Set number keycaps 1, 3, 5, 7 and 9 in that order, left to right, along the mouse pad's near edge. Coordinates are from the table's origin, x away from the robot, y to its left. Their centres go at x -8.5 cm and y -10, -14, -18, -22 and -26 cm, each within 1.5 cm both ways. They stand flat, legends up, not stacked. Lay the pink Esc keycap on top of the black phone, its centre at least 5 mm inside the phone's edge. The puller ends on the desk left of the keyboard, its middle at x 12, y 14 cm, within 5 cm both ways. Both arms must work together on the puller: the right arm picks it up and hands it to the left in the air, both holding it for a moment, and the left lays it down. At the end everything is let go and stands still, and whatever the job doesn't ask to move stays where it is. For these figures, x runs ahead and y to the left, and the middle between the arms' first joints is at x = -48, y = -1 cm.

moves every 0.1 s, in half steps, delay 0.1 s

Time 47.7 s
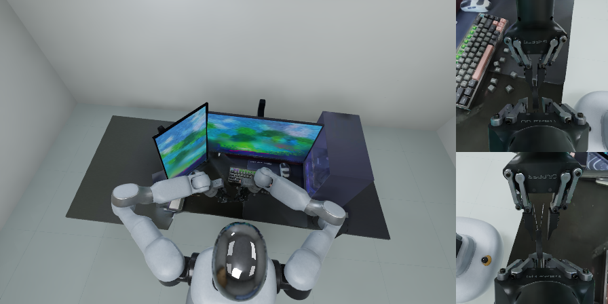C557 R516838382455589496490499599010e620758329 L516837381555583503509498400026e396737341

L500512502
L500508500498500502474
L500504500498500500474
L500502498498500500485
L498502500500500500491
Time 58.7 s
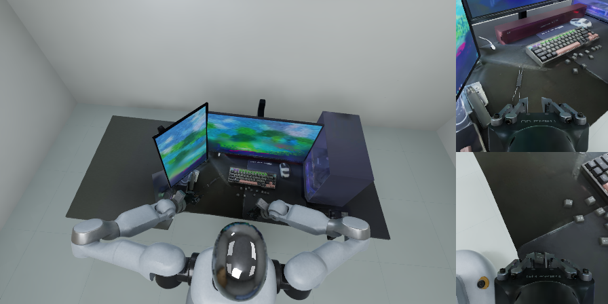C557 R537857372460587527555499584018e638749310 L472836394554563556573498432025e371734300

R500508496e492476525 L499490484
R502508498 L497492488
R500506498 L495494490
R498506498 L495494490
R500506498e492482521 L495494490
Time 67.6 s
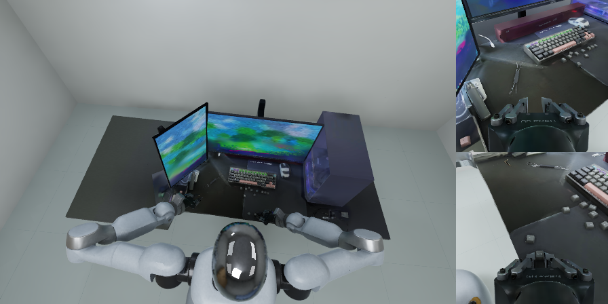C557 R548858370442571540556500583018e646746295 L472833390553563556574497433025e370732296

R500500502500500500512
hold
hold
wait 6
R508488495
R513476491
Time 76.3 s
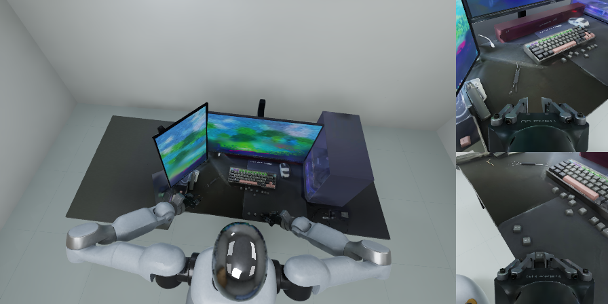C557 R558857370447571547566500575016e648746284 L472833390553563556574497433025e370732296

R500506500500500498516
R500504498500500500512
hold
R500504498
hold
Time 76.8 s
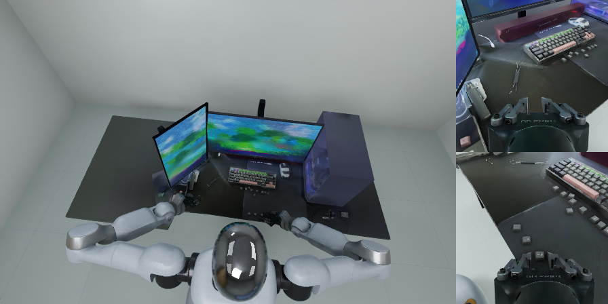C557 R558858370447571547566500575030e648747284 L472833390553563556574497433025e370732296

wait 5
R506488495
R513474489
R505456510500504500500
R491446537500508500500
R475456562502510500496
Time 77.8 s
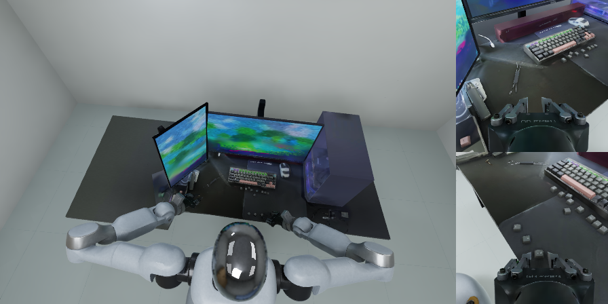C557 R559852371449572547568500573030e649745284 L472833390553563556574497433025e370732296

R470478571502510500500
R470488567502508502500
R476492568502508502500e483534534
R478494572502510500500e479538536
R476496566502510500500
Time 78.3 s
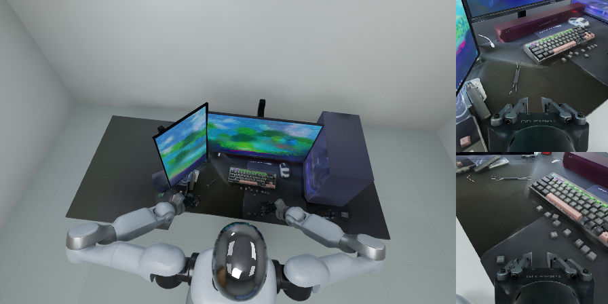C557 R553850386453571552574500568027e646750291 L472833390553563556574497433025e370732296

R476496566500510500500
R477498564500510502500
R479492562502508502500
R488496543
R489496537502504500500
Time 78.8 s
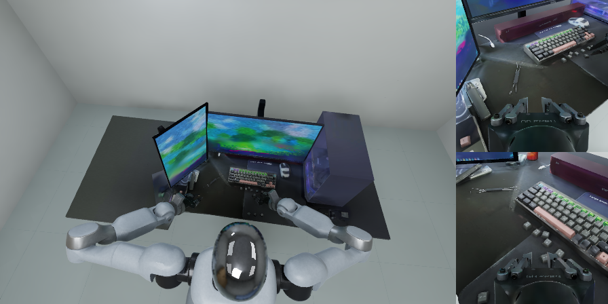C557 R547850401457571555579500562027e640757301 L472833390553563556574497433025e370732296

R493500533500506500500e485520513
R490500527
R492500523500504500500
R496500518
R493500515500502500500
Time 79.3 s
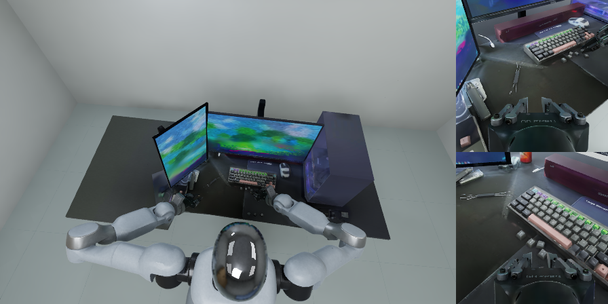C557 R545851407459571557581500559027e637761305 L472833390553563556574497433025e370732296

R495500514500504500500
R495498514
R495498512
R497500510
R497498508
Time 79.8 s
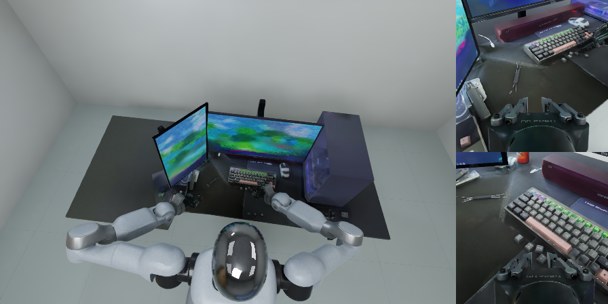C557 R544852410460571557582499558027e635762307 L472833390553563556574497433025e370732296

R498496504
R500494504
R500494504
R500494504
R500494504
R500496502
hold
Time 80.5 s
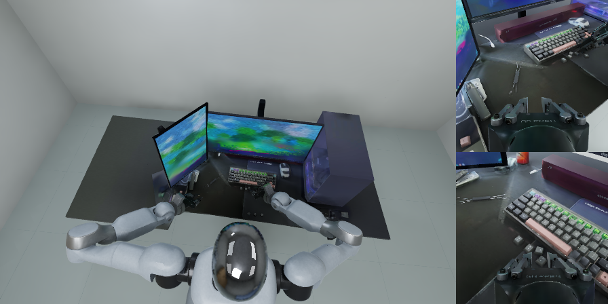C557 R544851410460571558582499558027e635762308 L472833390553563556574497433025e370732296

hold
R497510506
R493522513
R491528515
R491532509
R493528507
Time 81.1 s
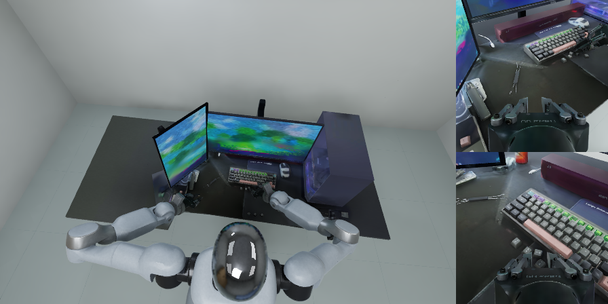C557 R543855414460571558582499557027e632764310 L472833390553563556574497433025e370732296

R492522505
R496516502
R496512498
R498510496500500500482
R498508496500500500482
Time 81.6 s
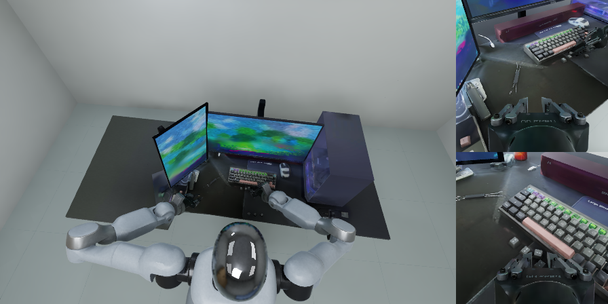C557 R542857415460571558582500557022e631766311 L472833390553563556574497433025e370732296

R500506496500500500488
R500506496500500500492
R500506496500500500492
R500506496500500500491
R500496496
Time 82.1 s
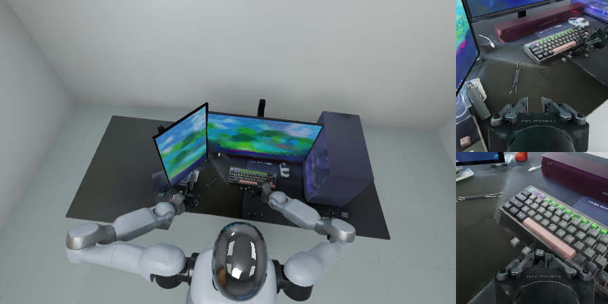C557 R542857415460570558582500557019e631766311 L472833390553563556574497433025e370732296

R500486496
R500474498
R502462504
R501468508
R501482508
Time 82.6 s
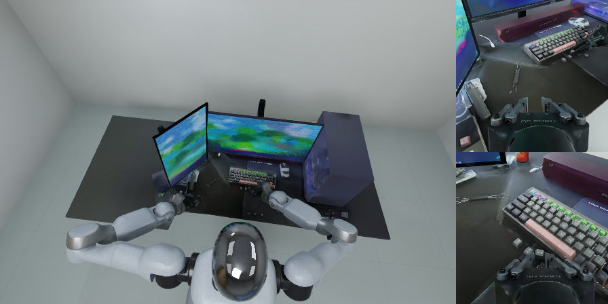C557 R542854413460571557582500558019e632764310 L472833390553563556574497433025e370732296

R501492506
R501492506
R500492504
R500492504
R500494504
R500496504
hold
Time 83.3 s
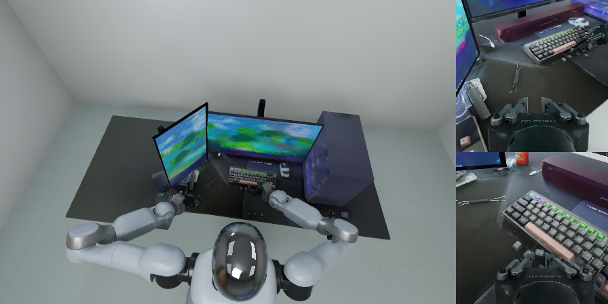C557 R542853414460571558582500557019e632764310 L472833390553563556574497433025e370732296

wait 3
R514498479500498500490
R526498458500496500490
R535502439498494498490
R532506429498494500490
R530504433498494500490
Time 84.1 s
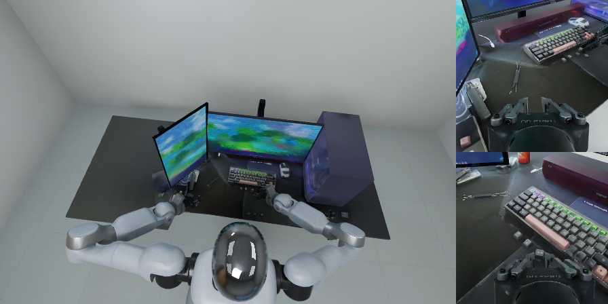C557 R547851407458570558581499559019e637760304 L472833390553563556574497433025e370732296

R532506431498494500490
R532502433500492500490
R532506433498494498490
R532504433498494500490e523482444
R530502429498492500490e521480440
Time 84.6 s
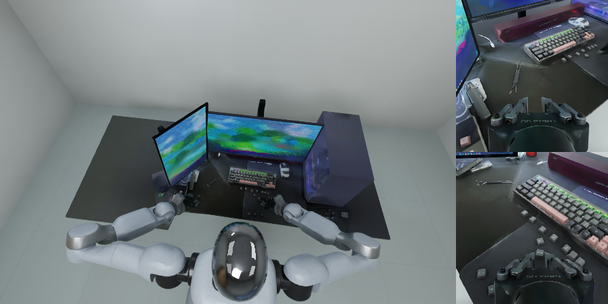C557 R557851390455570555577499564018e645753290 L472833390553563556574497433025e370732296

R534504433
R533502435498494500490
R531504435498494500490
R531508443498496500490
R516506456
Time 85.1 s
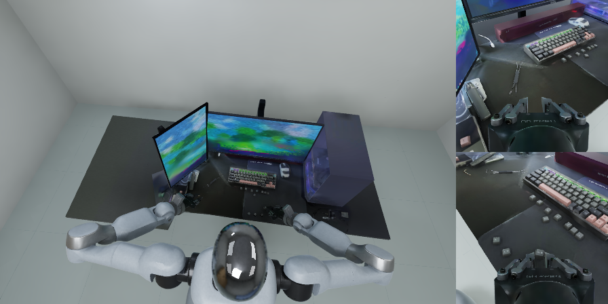C557 R565851377453570553574499567018e649747279 L472833390553563556574497433025e370732296

R513516467498496500490
R508522473
R512526477
R510522479
R506518481
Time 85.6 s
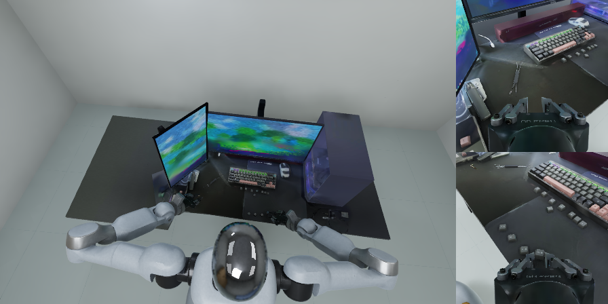C557 R568854370452570552573499568018e650745276 L472833390553563556574497433025e370732296

R505516484
R505512490498498498490
R503514492
R501514494
R498516496
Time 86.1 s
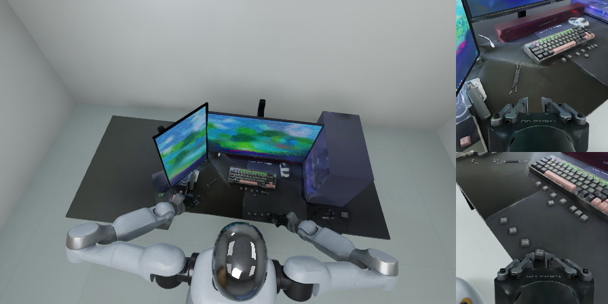C557 R569856369452571552573499569018e650745275 L472833390553563556574497433025e370732296

R497516494
R497512494500498500514
R499508494500500500514
R497506494498500500511
R495506494
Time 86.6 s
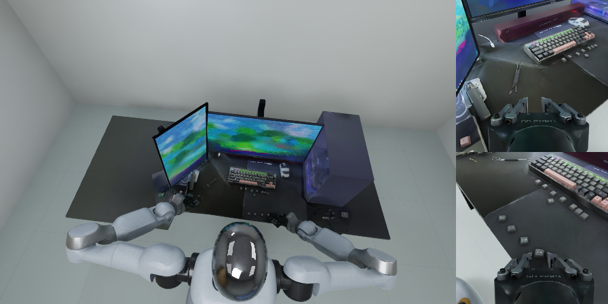C557 R569858369452571552573499569029e650746276 L472833390553563556574497433025e370732296

R495504494
R495504494
R498504496
R498502496
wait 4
R505488494
R511474489
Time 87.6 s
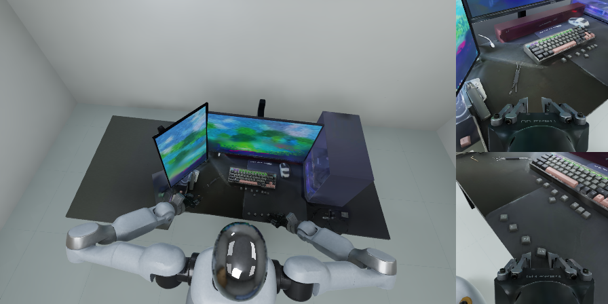C557 R569858368451571551572500569030e650745276 L472833390553563556574497433025e370732296

R501458512502498500500
R485446539502494500500
R471456563502494502500
R466478573504494502500
R468492571504494500500
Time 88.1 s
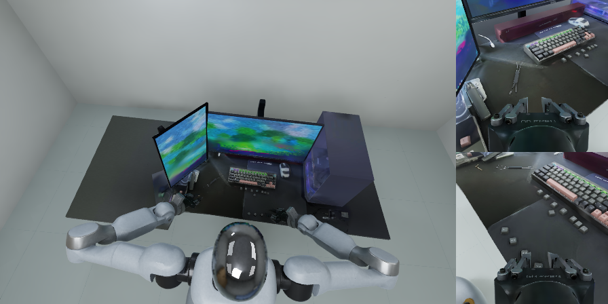C557 R565850375449571548569501572030e649745279 L472833390553563556574497433025e370732296

R472494573502494500500
R472492571502494500500
R476492566502496500500e481536538
R484494548502496500500e484530523
R487500537
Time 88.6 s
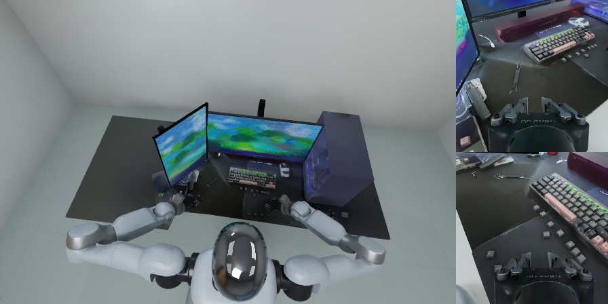C557 R558849389447571546565500576030e646753289 L472833390553563556574497433025e370732296

R489506531502498500500
R486504527
R492500527
R494498523500498500500
R494498519
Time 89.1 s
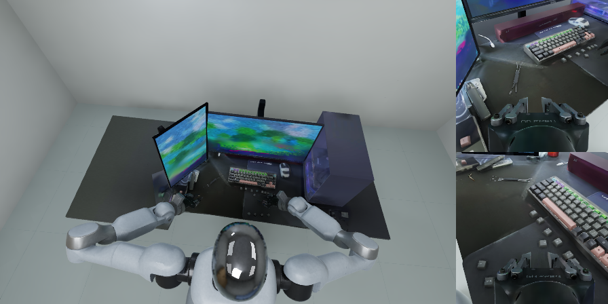C557 R555851394446571545564500577030e643757293 L472833390553563556574497433025e370732296

R496496520
R495498516
R497498516
R497498516502498500500
R497496514
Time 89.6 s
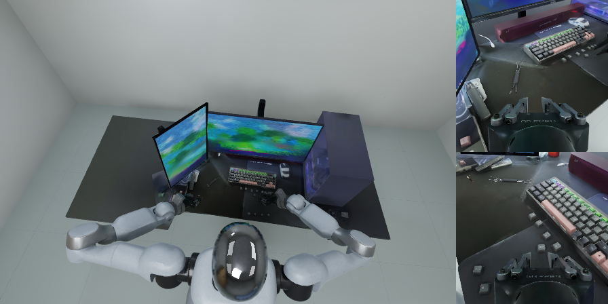C557 R553852397445571544563501578030e642758296 L472833390553563556574497433025e370732296

R499494510
R501496506
R501496506
R501496506
R501496506
R502496504
hold
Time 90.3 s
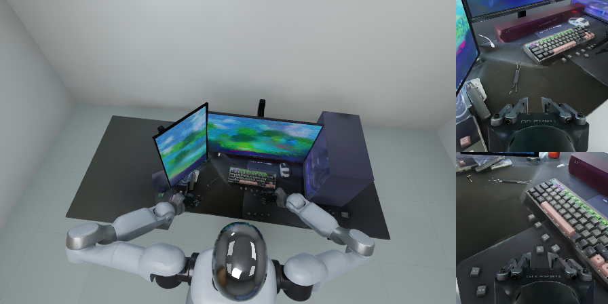C557 R553851398445571544563500578030e641759298 L472833390553563556574497433025e370732296

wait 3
R493510511500496500500
R488522519500492500500
R485528517
R489530511
R488526505
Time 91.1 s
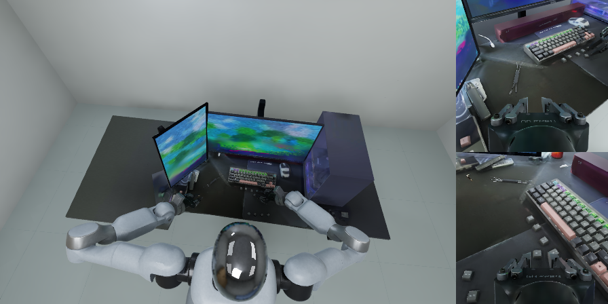C557 R551854402443570543560500580030e639761301 L472833390553563556574497433025e370732296

R490524503
R494518501
R498512498
R500508496500500498478
R500506496500500498478
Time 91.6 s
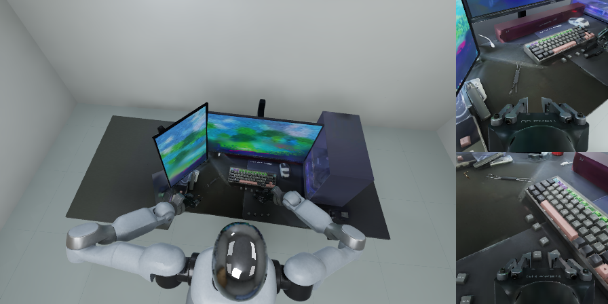C557 R550858403444571543560499580025e637763303 L472833390553563556574497433025e370732296

R497506494498500500485
R498504496498500500494
R498504496500500500494
R500504498500500500494
R500494498
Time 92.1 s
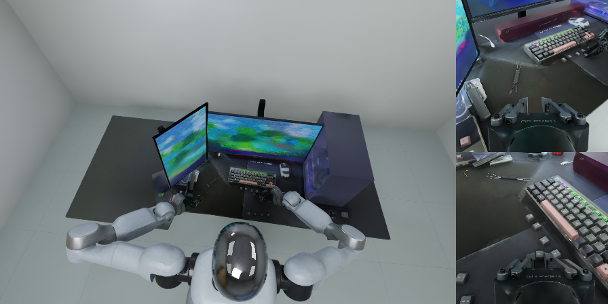C557 R549858403444571543560499580016e637763303 L472833390553563556574497433025e370732296

R500484498
R500472498
R503460506
R503470508
R501484508
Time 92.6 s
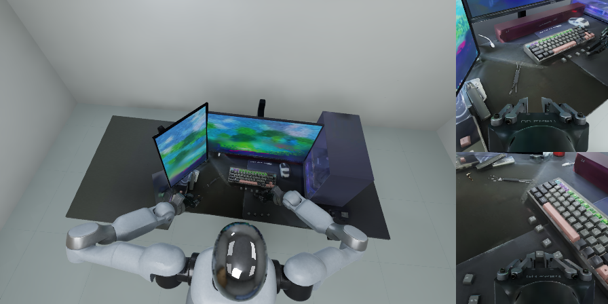C557 R549854402444571542560500580016e638761302 L472833390553563556574497433025e370732296

R503492506
R503492506
R503492506
R503492506
R500494504
R500496504
hold
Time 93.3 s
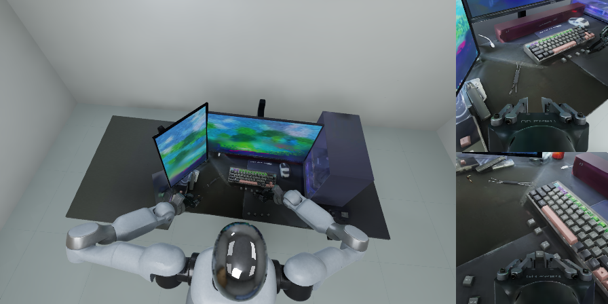C557 R549853402444571543560500580016e639760301 L472833390553563556574497433025e370732296

R518498480
R535498459
R545502442
R543504438
R543504438
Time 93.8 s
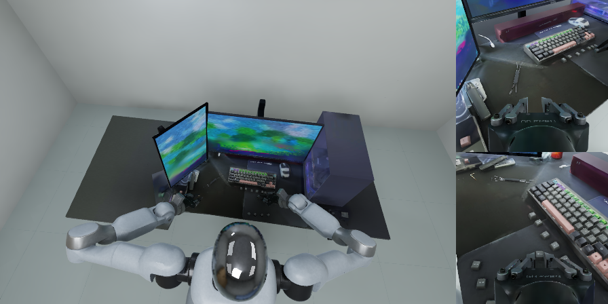C557 R557851394444570544560499580016e643756293 L472833390553563556574497433025e370732296

R545504438
R545504436
R545504436
R545506436
R543506440e514478449
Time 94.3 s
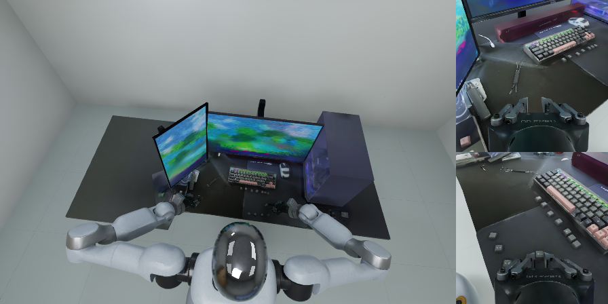C557 R569851380444570544560499580016e648748281 L472833390553563556574497433025e370732296

R540508446e510480455
R527504462
R520512470
R514520475
R514526477
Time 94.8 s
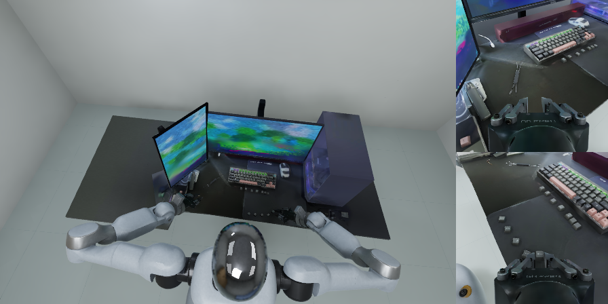C557 R575852371443570543560499580016e650744274 L472833390553563556574497433025e370732296

R512522481
R511518485
R509516487
R507512489
R505514494
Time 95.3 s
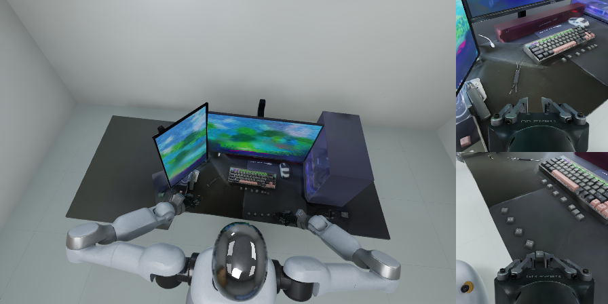C557 R577855368443570543560499580016e650744273 L472833390553563556574497433025e370732296

R504516496
R502518496
R498516496
R498512496498500500515
R498508496498500500515
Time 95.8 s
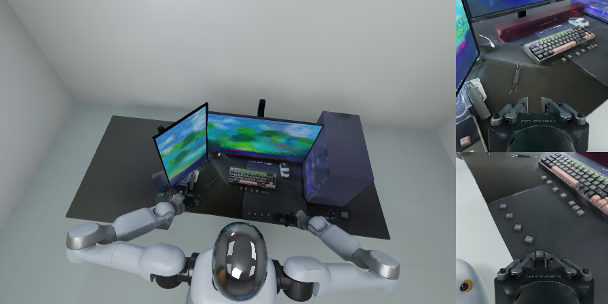C557 R578857368444571543560499580018e650745274 L472833390553563556574497433025e370732296

R500506496500500500512
R500506496
R499506494
R498504496
R498502498
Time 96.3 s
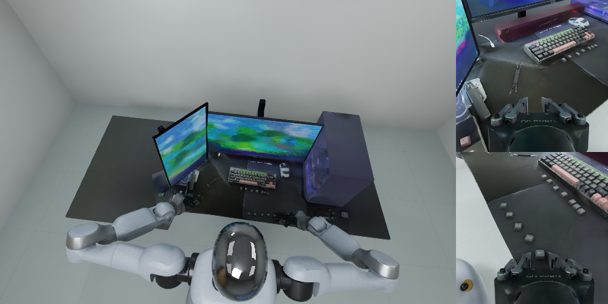C557 R578858368444571543560499580030e650745273 L472833390553563556574497433025e370732296

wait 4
R506486495
R513474489
R525454486
R529438487
R535424485
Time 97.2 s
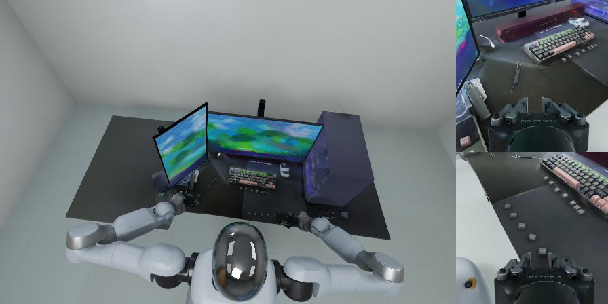C557 R581851364444571543560500580030e651739269 L472833390553563556574497433025e370732296

R536416481
R533426483
R525440488
R514468495
R506486503
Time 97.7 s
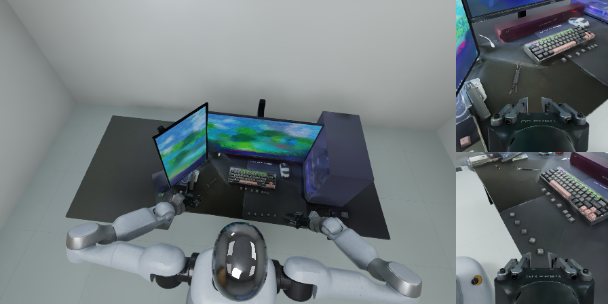C557 R588837360444571543560500580030e652728260 L472833390553563556574497433025e370732296

R500494504
R500494504
R502494504
R502494504
R502496502
hold
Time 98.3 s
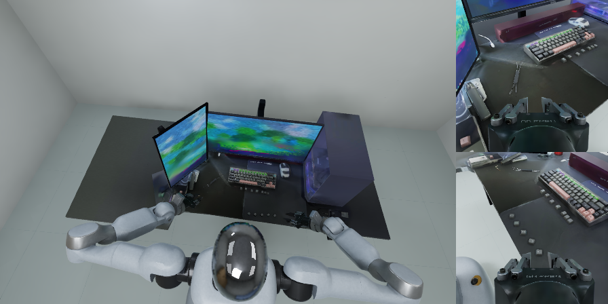C557 R588836360444571543560500580030e652727259 L472833390553563556574497433025e370732296

hold
hold
hold
hold
hold
